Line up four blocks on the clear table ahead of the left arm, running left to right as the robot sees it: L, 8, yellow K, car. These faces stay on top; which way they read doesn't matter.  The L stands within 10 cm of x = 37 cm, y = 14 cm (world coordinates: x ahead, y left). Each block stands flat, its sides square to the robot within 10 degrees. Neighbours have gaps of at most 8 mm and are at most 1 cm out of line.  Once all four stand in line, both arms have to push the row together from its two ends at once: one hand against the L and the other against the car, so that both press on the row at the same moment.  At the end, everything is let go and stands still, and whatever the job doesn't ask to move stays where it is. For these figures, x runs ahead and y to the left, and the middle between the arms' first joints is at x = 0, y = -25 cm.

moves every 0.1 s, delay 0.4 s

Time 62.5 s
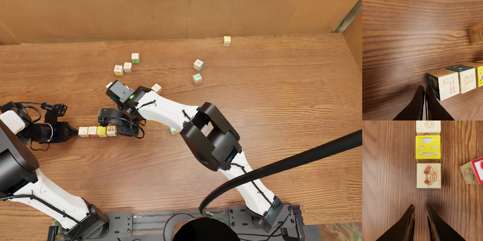C565 R446696333459591492495506600010 L404700334537586536593463494000

R492491506502499504500
R491493506502499504500
R490496505502499503500
R490499505501499503500
R489501506
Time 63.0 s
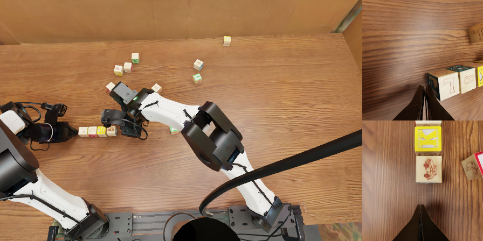C565 R447697333458590493495505600000 L404700334537586536593463494000

R489499506
R489495505501500503500
R490492505502500503500
R490491505502500503500
R491491504502499503500
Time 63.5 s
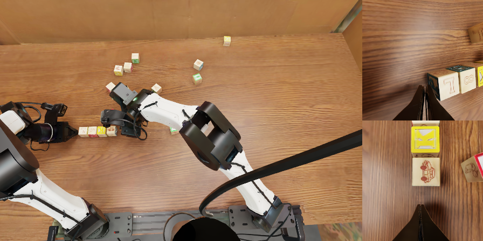C565 R446699334457590493495505600000 L404700334537586536593463494000

R491491504502499503500
R493493503
R496496501
hold
hold
